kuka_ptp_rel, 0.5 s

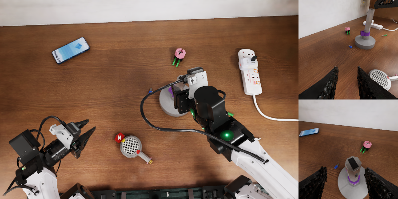R joints 30 65 44 -8 10 12, 336 -86 223, 83 29 -48, 28 -96 -9, 57. L joints 36 55 26 -36 72 65, 228 216 176, 67 -69 -28, -72 -69 -2, 33. Camera 33 24 906, 35 0 -94, -4 -100 -1

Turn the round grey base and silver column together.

R: PTP_REL {A1 11.38, A2 13.72, A3 12.11, A4 -16.12, A5 24.18, A6 24.76}
R: GRIP(55.9)
L: PTP_REL {A1 -0.04, A2 0.54, A3 0.45, A4 -0.75, A5 -0.03, A6 0.28}
L: GRIP(33.6)
